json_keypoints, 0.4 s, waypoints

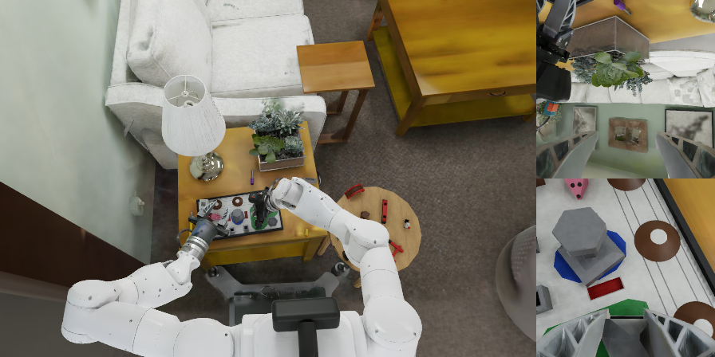R 489 84 46, 13 48 -87, 96 -27 0, 33. L 450 204 230, 86 -44 -26, 46 89 -1, 43. Camera 17 59 1433, 40 -2 -92, -7 -100 -1
{"right": {"points": [473.1, 27.2, 150.6, 463.6, 91.7, 46.5, 514.4, 77.3, 46.3]}, "left": {"points": [347.4, 256.8, 260.6, 464.8, 231.6, 229.5, 435.9, 175.5, 229.8]}}

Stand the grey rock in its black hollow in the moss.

{"right": {"points": [471.5, 29.7, 145.4, 467.3, 92.6, 41.2, 507.4, 81.4, 41.1]}, "left": {"points": [347.3, 256.6, 260.7, 464.6, 231.1, 229.5, 435.8, 175.4, 229.8]}}
